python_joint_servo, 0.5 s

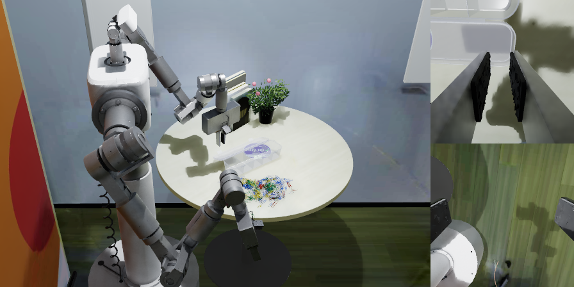R joints 122 -71 -82 -115 22 131 1, 403 -423 84, 28 1 -96, 1 -100 0, 94. L joints -123 -103 152 -110 -30 139 -20, 378 152 125, 1 12 -99, -88 -47 -7, 16. Camera 114 -1554 1297, 12 82 -56, 99 -14 0
right.servo_j([2.124, -1.246, -1.431, -2.008, 0.376, 2.295, 0.018])
right.gripper.move(0.094)
left.servo_j([-2.147, -1.798, 2.659, -1.916, -0.528, 2.431, -0.357])
left.gripper.move(0.016)

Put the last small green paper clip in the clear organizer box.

left.servo_j([-2.144, -1.721, 2.716, -2.137, -0.587, 2.473, -0.493])
left.gripper.move(0.015)
